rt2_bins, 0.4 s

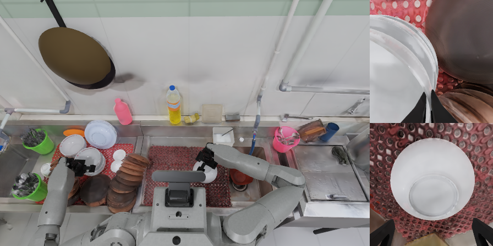R 449 -143 396, 1 1 -100, 49 87 1, 89. L 388 638 403, 17 -2 -99, -98 4 -17, 5. Camera -94 -37 1651, 57 3 -82, 2 -100 -2

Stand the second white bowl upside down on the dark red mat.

0 128 128 128 128 128 128 1 129 129 139 129 129 128 255
